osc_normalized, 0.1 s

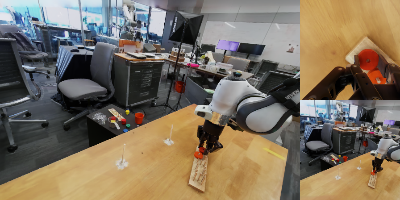R 603 -21 30, 0 -1 -100, -92 39 0, 36. Camera 447 486 466, 67 -59 -44, -61 -78 12

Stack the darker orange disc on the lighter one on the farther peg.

[-0.002, 0.000, 0.015, 0.000, 0.000, 0.000, 1.00]
